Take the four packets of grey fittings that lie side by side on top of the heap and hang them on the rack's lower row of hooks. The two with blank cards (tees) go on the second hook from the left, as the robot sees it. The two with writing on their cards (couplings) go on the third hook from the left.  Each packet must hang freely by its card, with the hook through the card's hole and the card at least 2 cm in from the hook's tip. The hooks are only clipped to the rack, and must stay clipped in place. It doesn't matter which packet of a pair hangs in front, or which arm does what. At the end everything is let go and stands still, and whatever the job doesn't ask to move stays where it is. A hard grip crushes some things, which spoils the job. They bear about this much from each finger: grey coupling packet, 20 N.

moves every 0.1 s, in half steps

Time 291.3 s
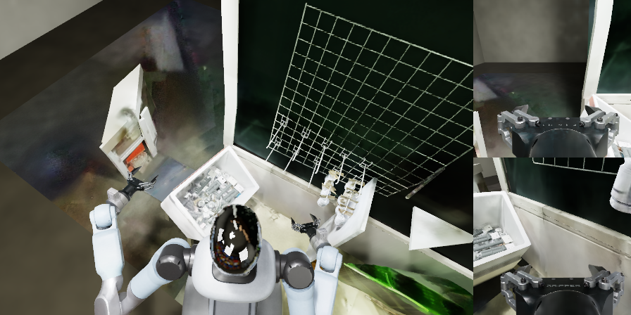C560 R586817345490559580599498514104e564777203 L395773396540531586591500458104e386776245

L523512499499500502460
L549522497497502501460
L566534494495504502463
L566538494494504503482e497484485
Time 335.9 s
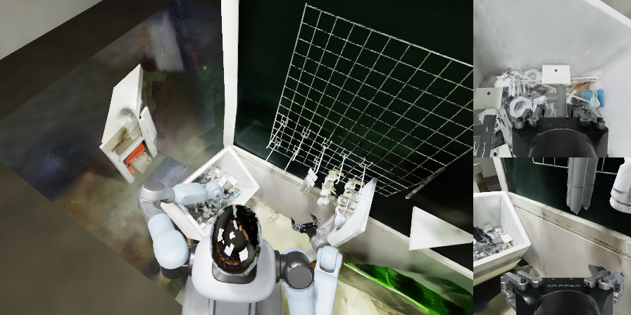C560 R586817345490559580599498514104e564777203 L486877414515589544580515441040e403758349

L522424475512504490500
L533404463521506486500
L547404446525510482500
L551406441526512480500
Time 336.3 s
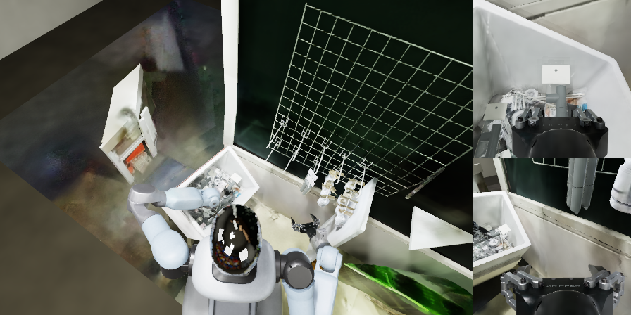C560 R586817345490559580599498514104e564777203 L493858409526578557579517441040e394755344

L547416437526512480500
L547420437527512478500e461518454
L546424438526510477500e468526454
L544424442526508477500
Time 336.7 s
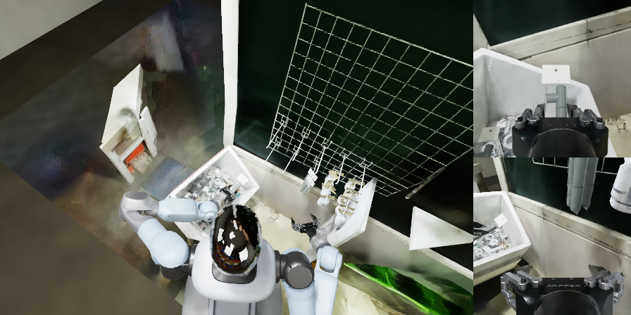C560 R586817345490559580599498514104e564777203 L503839399541559569577519439040e388757337

L549418447527510478500
L549424447525510479500
L549424449526508477500
L550420452526508477500e501536476
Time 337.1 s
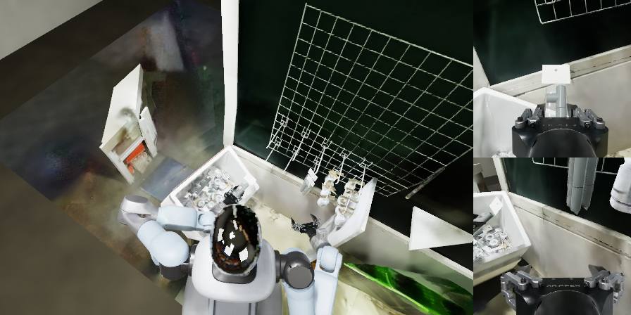C560 R586817345490559580599498514104e564777203 L513821390554535577576520438040e387760334

L553420451526510477500e506542476
L551416459526506477500
L555416461526506477500
L561412462526508477500
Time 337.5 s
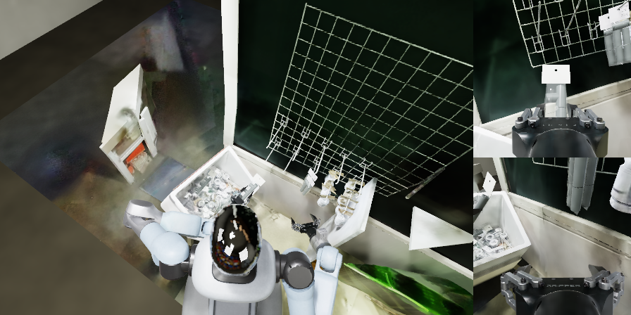C560 R586817345490559580599498514104e564777203 L525802382562509578576520438040e391768332

L559416466522506480500e531544496
L559414470522506480500e537548495
L560412477519504481500
L563414484518502483500
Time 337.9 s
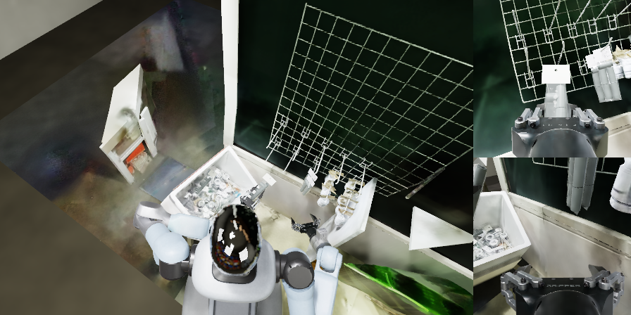C560 R586817345490559580599498514104e564777203 L537783376565488575576520438040e398776333

L554432488513502489500
L541452495507500495500e534524504
L520474501e515514497
L507492499
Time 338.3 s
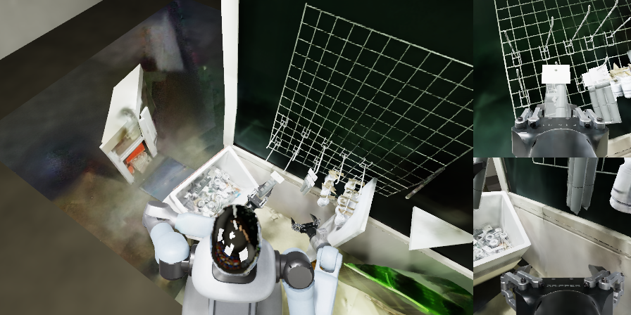C560 R586817345490559580599498514104e564777203 L544775375564482574577520439040e405780335

hold
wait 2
L508480502
L516462504
L520456506
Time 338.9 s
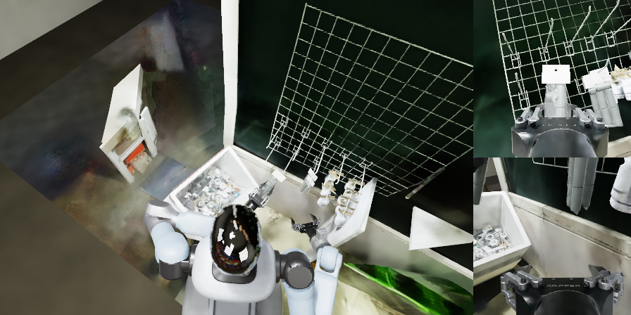C560 R586817345490559580599498514104e564777203 L546771376564483575577520439040e407780336

L519468508
L513484509
L510494507
L506502510
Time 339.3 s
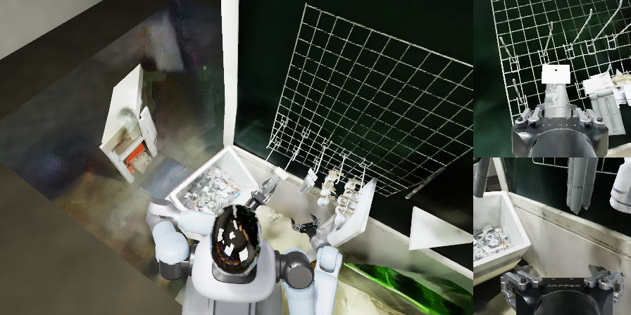C560 R586817345490559580599498514104e564777203 L548769377564482575576520439040e409780338

L508504511
L510504512e505506496
L510504512e505508496
L505504507
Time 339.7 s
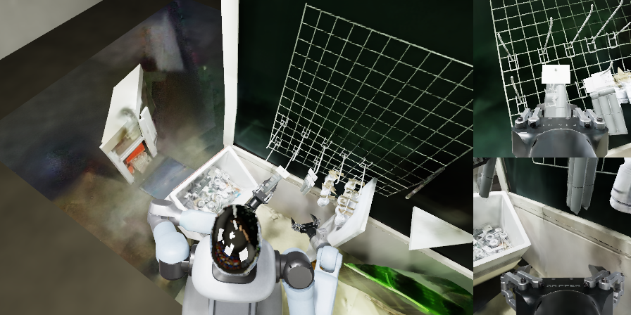C560 R586817345490559580599498514104e564777203 L550770379564482574576520439040e410781338

L503502504
hold
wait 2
L506504506
L512508511
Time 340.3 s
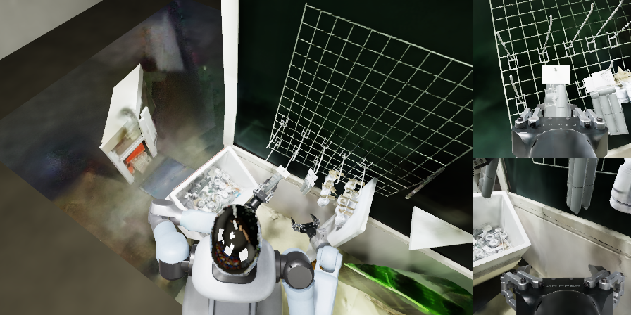C560 R586817345490559580599498514104e564777203 L551770380564482574576520439040e411781338

L513510518501500498500
L514508521
L519510533501500498500
L526510541502500496500
